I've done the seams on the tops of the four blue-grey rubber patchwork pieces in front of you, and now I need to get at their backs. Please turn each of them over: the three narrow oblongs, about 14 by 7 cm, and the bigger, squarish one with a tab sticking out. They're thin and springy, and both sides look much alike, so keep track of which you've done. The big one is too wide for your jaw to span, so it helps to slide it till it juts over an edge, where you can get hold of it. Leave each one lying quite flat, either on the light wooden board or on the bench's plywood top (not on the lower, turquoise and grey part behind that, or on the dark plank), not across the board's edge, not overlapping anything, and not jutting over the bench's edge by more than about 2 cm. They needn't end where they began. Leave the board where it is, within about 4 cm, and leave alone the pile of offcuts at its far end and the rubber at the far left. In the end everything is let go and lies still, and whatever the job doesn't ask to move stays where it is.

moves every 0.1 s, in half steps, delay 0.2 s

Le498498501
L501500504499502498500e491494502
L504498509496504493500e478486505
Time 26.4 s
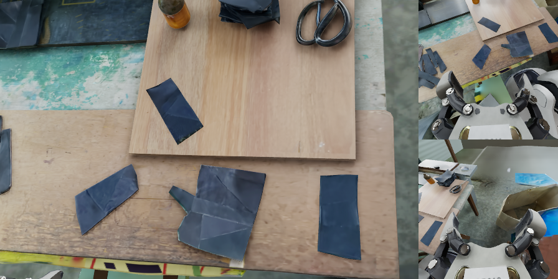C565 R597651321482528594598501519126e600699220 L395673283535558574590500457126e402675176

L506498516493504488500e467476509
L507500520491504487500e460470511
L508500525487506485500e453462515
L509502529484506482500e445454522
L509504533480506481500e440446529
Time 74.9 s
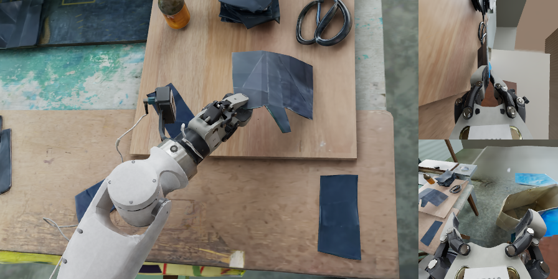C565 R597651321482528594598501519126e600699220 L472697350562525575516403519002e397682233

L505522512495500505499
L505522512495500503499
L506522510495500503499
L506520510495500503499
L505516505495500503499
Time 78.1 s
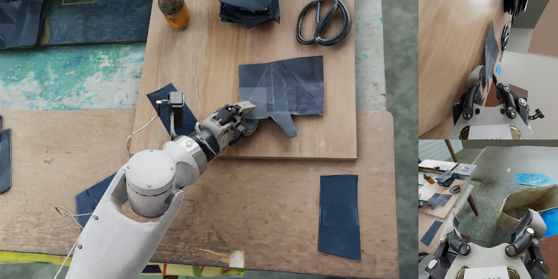C565 R597651321482528594598501519126e600699220 L471713352558541570526409532016e400683237

L486496482
L482498481
L484498482
L484498482
L486498482
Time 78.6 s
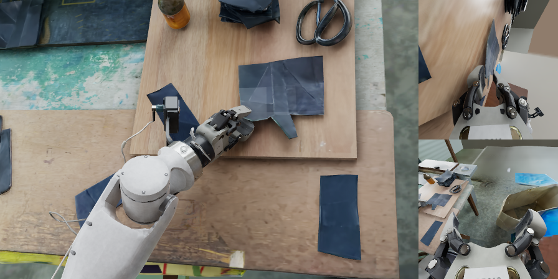C565 R597651321482528594598501519126e600699220 L468712348558542570526409532016e397682234

L487498485
L487488485
L485482484
L483478484
L484480482
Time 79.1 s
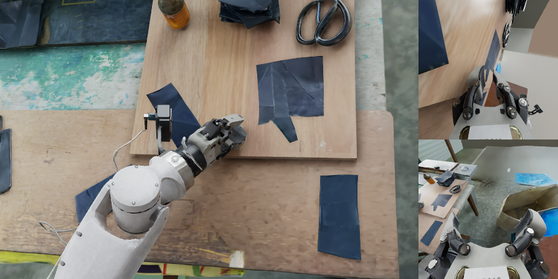C565 R597651321482528594598501519126e600699220 L466711345558541570526409532016e394680230

L484480482
L487482485
L492490492
L497496497
hold
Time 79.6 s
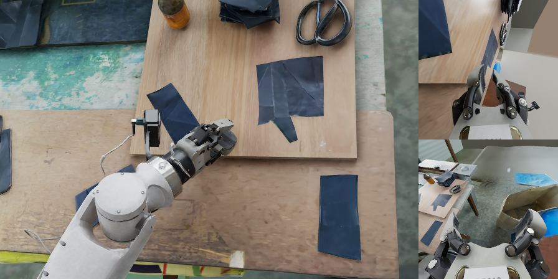C565 R597651321482528594598501519126e600699220 L462707341558541570526409532016e390677227

hold
hold
L500498500518512519530
L500498500534524539530
L502502499546534558519
L503502497555540569500
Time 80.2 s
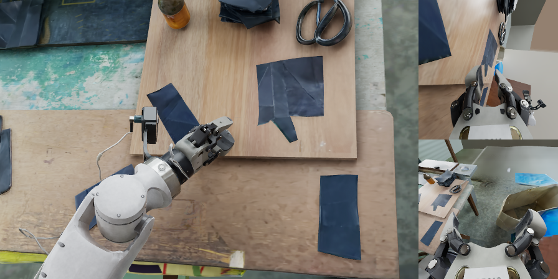C565 R597651321482528594598501519126e600699220 L462706341558540571541410518042e388674228

L505502495560546574500
L505504495561546579500
L503504497563546579500
L505502497562546577500
L503502497562546577500
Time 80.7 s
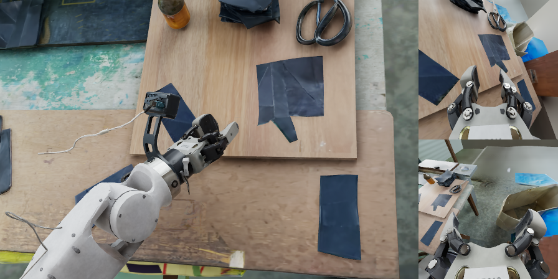C565 R597651321482528594598501519126e600699220 L462706341557540571582474449045e382664233

L503500497562546577500
L503502497562546577500
L504502499564546577500
L502502499560544576500
L500504498558542574500
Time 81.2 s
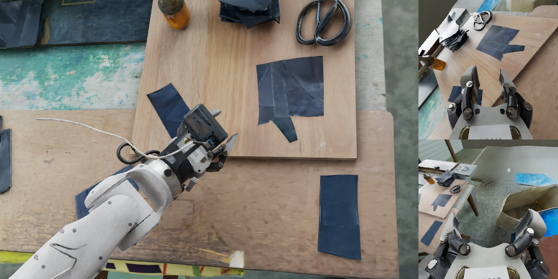C565 R597651321482528594598501519126e600699220 L463706341558540571547554431045e380658236

L502500499552538564500
L503502497546534558500
L500502498538528548500
L500502498532524539500
L511502497515518524500
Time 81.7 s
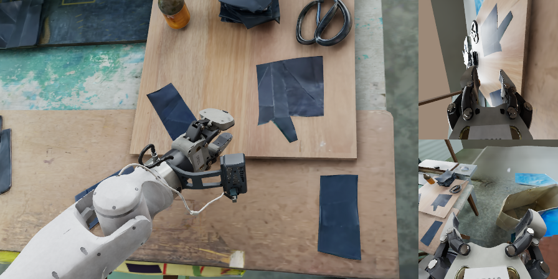C565 R597651321482528594598501519126e600699220 L463706341558541570480591464045e379654239

L522500493499512512500
L531496493496510509500
L535494492496512507500
L535496492496512507500
L524496493497508505500
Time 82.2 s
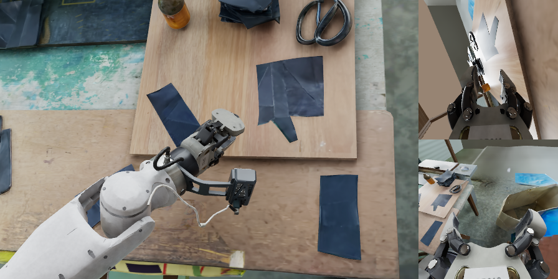C565 R597651321482528594598501519126e600699220 L467706339560547565467588467045e380653241

L525496492497508505500
L529498492496510507500
L535498492496512509500
L533498491496512509500
L533496491496510507500
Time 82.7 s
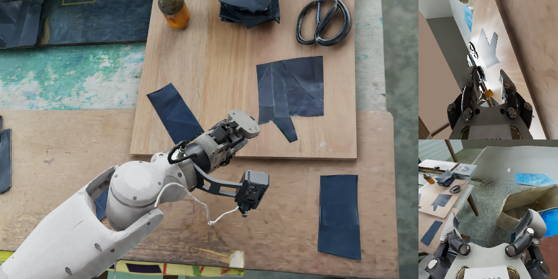C565 R597651321482528594598501519126e600699220 L474706337562553558458585467045e382654244

L524498493497508505500
L526498494497508505500
L527500492496510507500
L531498491496512509500
L531500493496510509500
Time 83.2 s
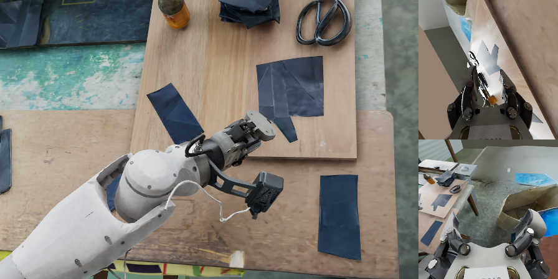C565 R597651321482528594598501519126e600699220 L480706335563559551450581468045e385655249

L532498495496510507500
L524500495497508505500
L524500495496508507500
L527502492496510509500
L533500491496512507500
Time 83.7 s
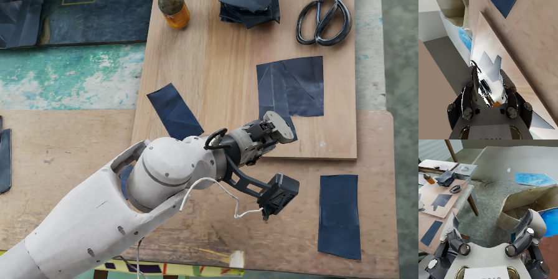C565 R597651321482528594598501519126e600699220 L487706333562566542441575469045e389655255

L531500493496510509500
L528502494496510509500
L526500496499508506500
L524504495496508507500
L527504492496510509500
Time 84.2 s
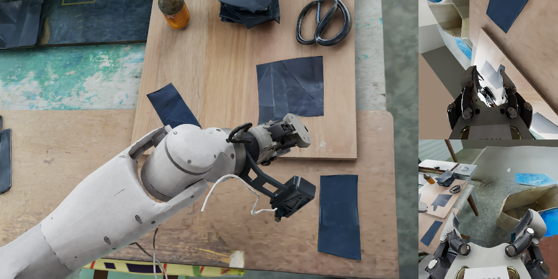C565 R597651321482528594598501519126e600699220 L494706331561572534434570472045e394654261

L531502493496510509500
L529504492496510509500e523478532
L531506493496512507500e525474533
L521504497498510508500
L522506495496508507500
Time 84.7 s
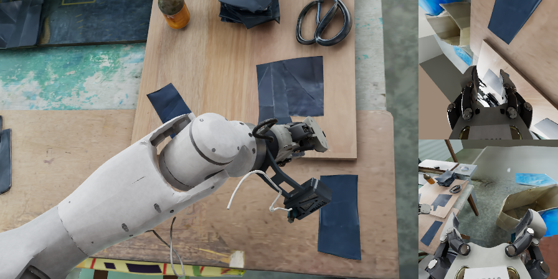C565 R597651321482528594598501519126e600699220 L501707329558577526427564476045e399652267

L524506493496508509500
L529508492496510509500
L526506494496510507500e528470529
L521506497496508507500e526466527
L516506500500508508500
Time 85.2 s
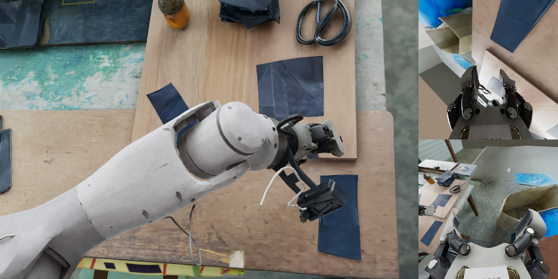C565 R597651321482528594598501519126e600699220 L506708326556581518422559478045e405649272

L515506497499506506500
L513506497499506506500
L513506497499506506500e521476517
L513506497497504505500e521472517
L510506500499504506500
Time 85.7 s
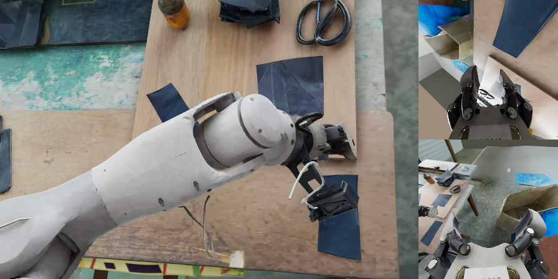C565 R597651321482528594598501519126e600699220 L510710325553584514418554482045e410645277

L510504500499504504500
L511504498499504504500
L509504498e516478510
L509504498499504504500e516474510
L504504501501504504500
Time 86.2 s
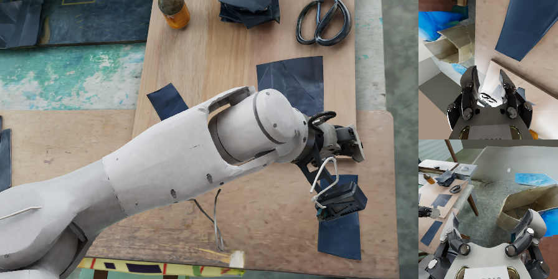C565 R597651321482528594598501519126e600699220 L513710324551585511416552483045e414641279

L506502501499504504500
L506504499
L508502500500502502500
L506504499499502504500e517476508
L506504499e518470511
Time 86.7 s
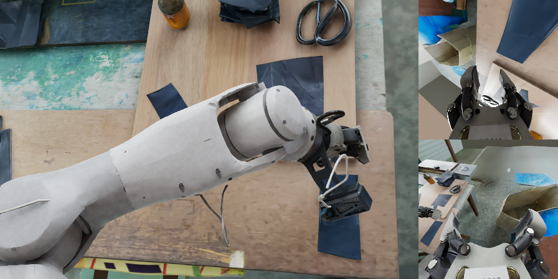C565 R597651321482528594598501519126e600699220 L515711324549587508415550485045e417637281

L505502503503504505500
L504504501501504504500
L506504499
L504502501
Le507490504
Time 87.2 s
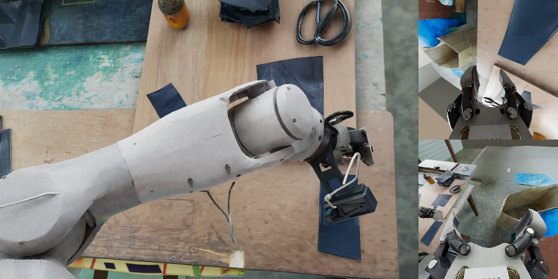C565 R597651321482528594598501519126e600699220 L516712324547588507413548487045e420634283

Le507490504
hold
hold
hold
hold
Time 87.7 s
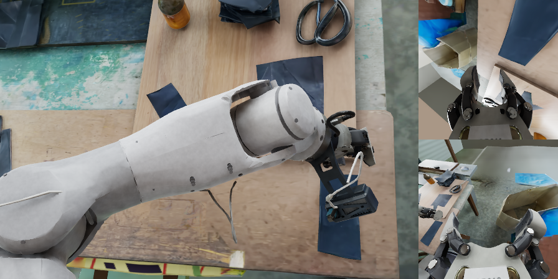C565 R597651321482528594598501519126e600699220 L517712324547588507413548487045e421633283

L502512500
L502522500
L500530498498502501500
L500530498
L500522498
L499514496e506494501
L499510496e504490501
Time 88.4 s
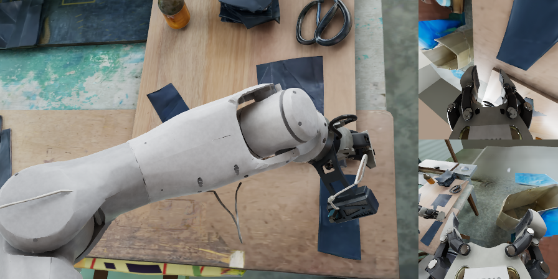C565 R597651321482528594598501519126e600699220 L517717324547588506413547487045e423635283

L497508497
L498506493
L498504489
L494504480
L492504471
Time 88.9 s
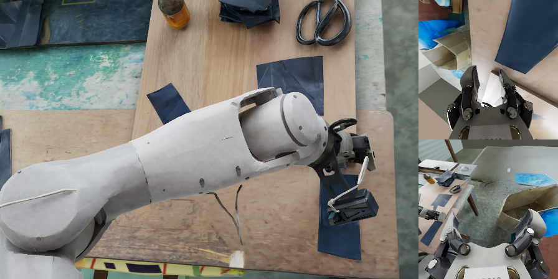C565 R597651321482528594598501519126e600699220 L517718323547588507413547488045e422634283

L491504467
L492504465
L492504463e486488497
L492506463e488486497
L490506463
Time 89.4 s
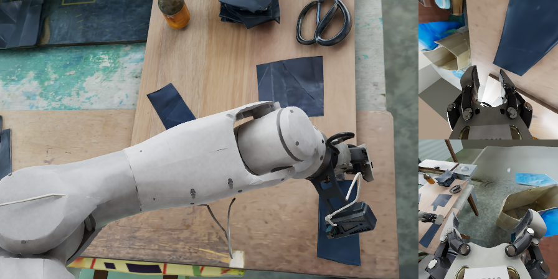C565 R597651321482528594598501519126e600699220 L516718318547588507413548487045e419634282

L489506462
L489506462
L489508462
L491508461
L491508459
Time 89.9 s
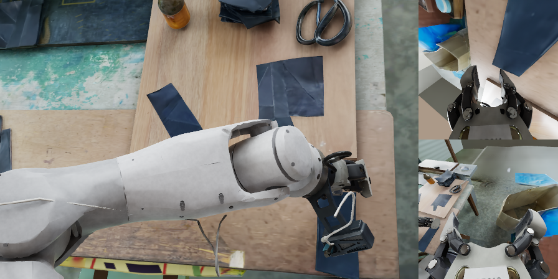C565 R597651321482528594598501519126e600699220 L514718311547588508413548488044e416632281

L490508456e491488496
L490508456e492486498
L489508469
L491508477
L494498484
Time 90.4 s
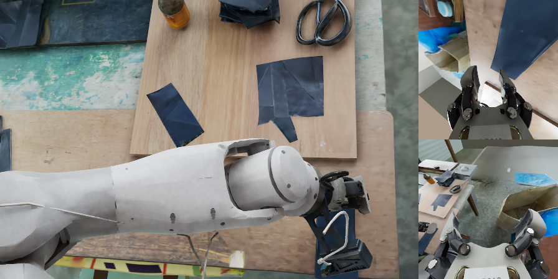C565 R597651321482528594598501519126e600699220 L513718304547588508413548488044e413630280

L495486488
L491482486501500496500
L488482483502498490500e471486485
L483488475500498490500e465488481
L479494474500498490500
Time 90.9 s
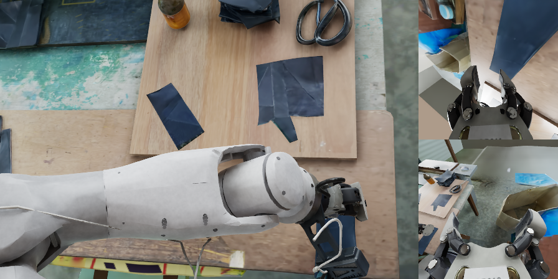C565 R597651321482528594598501519126e600699220 L511715301550586508414550487044e410629278

L481498475503498488500
L480502471501500488500
L481502469501500488500
L480502471501498488500
L482502473500498490500
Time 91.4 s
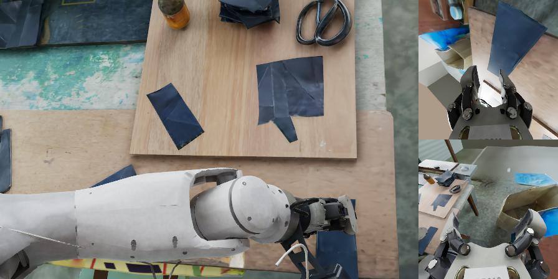C565 R597651321482528594598501519126e600699220 L507714296558581510420559488044e401629273

L482502473498498489500
L482500473501498488500
L480502471501498488500
L480502471501498488500
L480502471501498488500
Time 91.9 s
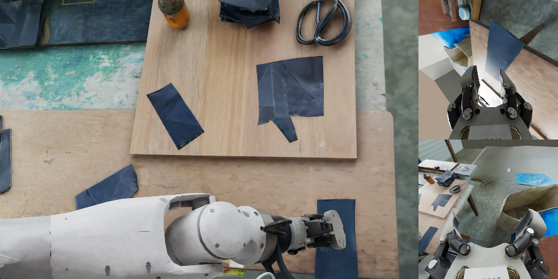C565 R597651321482528594598501519126e600699220 L503713289567573513428568489044e392631266

L484502473498498489500
L484502473498498489500
L481500475501498488500
L480502471501498488500
L482504471501498488500
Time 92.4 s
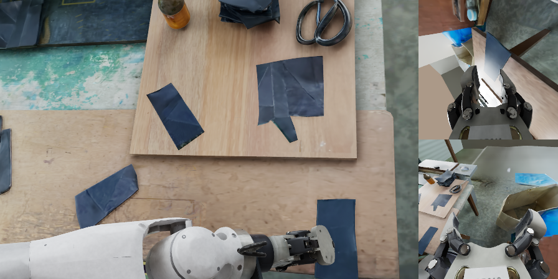C565 R597651321482528594598501519126e600699220 L499713284575565515436576489044e386633258

L484504473498500489500
L485502478498498491500
L488500483500498492500e484510472
L490502483499498494500e486510474
L489500485499498494500
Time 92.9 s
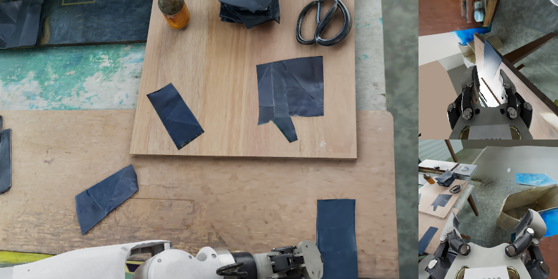C565 R597651321482528594598501519126e600699220 L495713279580558517443581489044e381634251

L491498486500500492500
L491500486499500494500
L491502487499498496500
L493502488
L495502488501500496500
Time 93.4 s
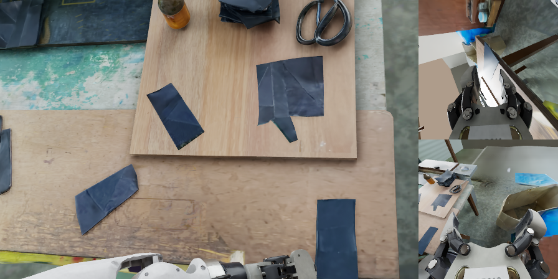C565 R597651321482528594598501519126e600699220 L493713276582554517447584489044e378635247

L494500490
L494502492499498496500
L494500492
L494502490499500496500
L494500490
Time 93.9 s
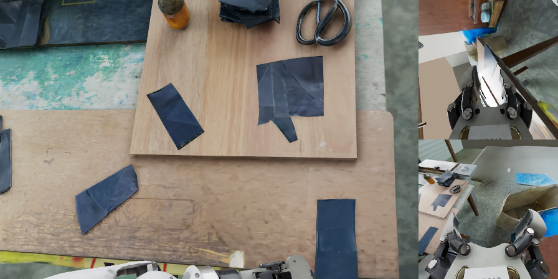C565 R597651321482528594598501519126e600699220 L492713274584551518450586490044e377635245

L492502492499500498500
L494500492501498496500
L494502492
L494502490499498498500
L496500491499500496500
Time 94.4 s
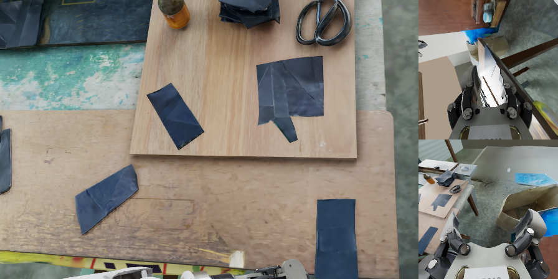C565 R597651321482528594598501519126e600699220 L491713273585548519453588491044e377635243

L496500493
L497502497
hold
hold
hold
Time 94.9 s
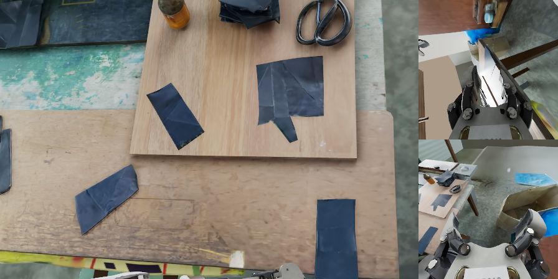C565 R597651321482528594598501519126e600699220 L491713272586547519454588491044e376635243

L504500509499498504500
L510498519496496507500
L518492527498496508500
L520490527498496508500
L518492527498496508500
L518490527500498508500
L515492522500498508500
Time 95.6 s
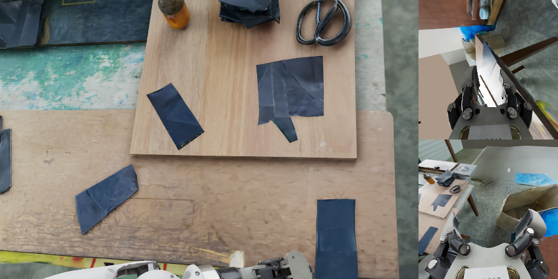C565 R597651321482528594598501519126e600699220 L493713278581555521447583484044e379635247

L517492525498498508500
L517494525498496508500
L517492531500496508500
L518494529498496508500
L517494531498496508500
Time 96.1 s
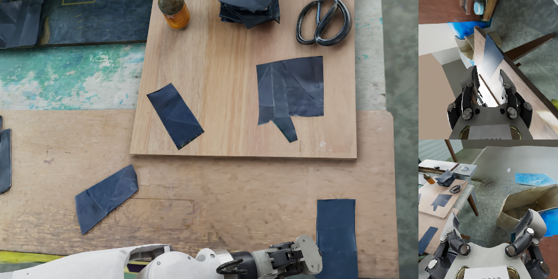C565 R597651321482528594598501519126e600699220 L497713284575562522441578480044e382635254

L518494529498496510500
L514494526500498508500
L516494527501498506500e514510518
L514498528498496508500e518510519
L518496527498496508500
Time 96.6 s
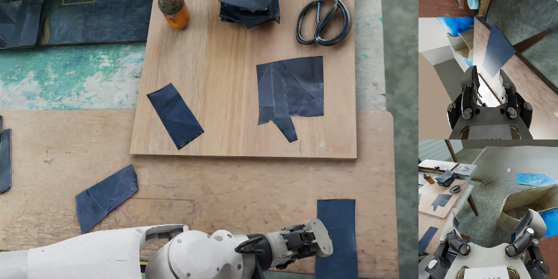C565 R597651321482528594598501519126e600699220 L500712290570568522436574476045e387635259

L518496529498496508500
L518496529498496508500
L517496531500496510500
L514496526500496508500
L516496527498496508500
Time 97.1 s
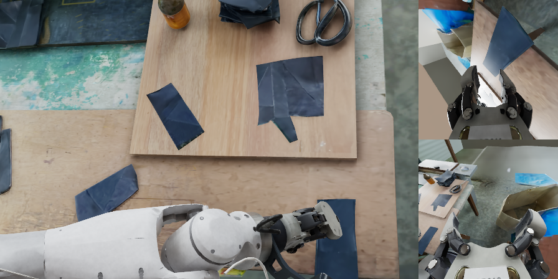C565 R597651321482528594598501519126e600699220 L503713296563574523432567471045e392636265

L516498527498496508500
L517496531500496508500
L515498530498496510500
L517498531498496510500
L517498531498496508500
